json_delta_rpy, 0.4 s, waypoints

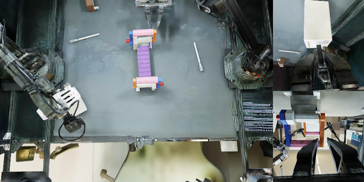R 164 -46 124, -94 -3 -35, 4 -100 -4, 21. L -144 325 169, 32 22 -92, -55 83 1, 11. Camera -291 28 1039, 18 1 -98, -1 -100 -1

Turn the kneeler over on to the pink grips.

{"right": {"position": {"x": 0.2, "y": -0.1, "z": -0.1}, "rotation": {"roll": 0.0, "pitch": 0.2, "yaw": 0.0}}, "left": {"position": {"x": -1.1, "y": -1.9, "z": 11.6}, "rotation": {"roll": -0.9, "pitch": 0.9, "yaw": 0.4}, "grip": 0.00}}
